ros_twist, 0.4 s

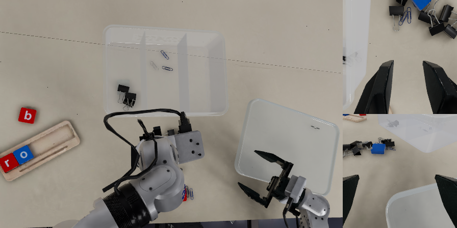R 242 -148 56, 51 84 -20, 85 -52 1, 82. L 288 90 103, 8 -21 -97, -98 -19 -4, 32. Camera 293 208 700, 11 -25 -96, 0 -97 25

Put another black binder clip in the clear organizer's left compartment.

right_twist: {linear: {x: 0.000, y: 0.000, z: 0.000}, angular: {x: 0.00, y: 0.00, z: 0.00}}
right_gripper: {position: 0.082}
left_twist: {linear: {x: -0.131, y: -0.076, z: -0.090}, angular: {x: 0.23, y: 0.05, z: -1.24}}
left_gripper: {position: 0.031}
